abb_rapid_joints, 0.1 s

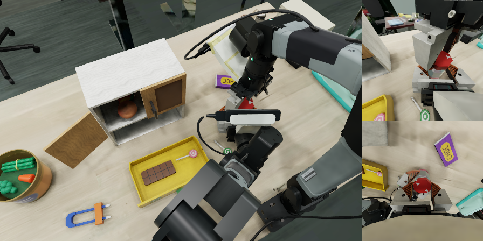R joints -4 97 73 -67 0 -22, 295 -270 84, -1 1 -100, 31 -95 -1, 63. L joints -72 138 79 34 -40 -18, 300 -271 29, 83 -44 -33, -47 -88 -1, 63. Camera 66 58 659, 41 -21 -89, -46 -89 0
T_ROB_R: MoveAbsJ [-4.3,96.5,72.6,-66.7,-0.3,-22.2], vmax, fine, tool0;
T_ROB_R: g_MoveTo 62.8;
T_ROB_L: MoveAbsJ [-71.7,138.2,78.7,33.7,-40.4,-17.7], vmax, fine, tool0;
T_ROB_L: g_MoveTo 63.0;

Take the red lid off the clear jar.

T_ROB_R: MoveAbsJ [-4.1,96.3,72.7,-66.5,0.2,-22.1], vmax, fine, tool0;
T_ROB_R: g_MoveTo 47.9;
T_ROB_L: MoveAbsJ [-71.8,138.2,79.1,33.4,-40.1,-17.7], vmax, fine, tool0;
T_ROB_L: g_MoveTo 47.7;
